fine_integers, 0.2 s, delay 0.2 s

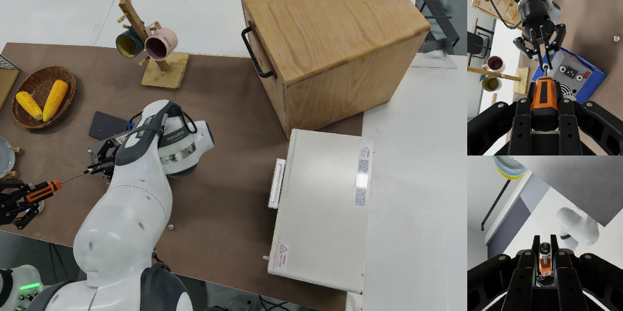R 406 -1 209, -40 91 -6, -72 -35 -60, 14. L 316 61 279, 69 -52 -51, -65 -12 -75, 26. Camera 254 -572 924, 31 24 -92, 20 -96 -18
40592,-118,20944,-16738,4408,10148,1393,31608,6101,27855,-16785,19371,-14365,2617

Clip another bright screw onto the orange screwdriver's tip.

40572,-464,21053,-16735,4315,10230,0,32200,5881,27220,-12594,21074,-12833,1
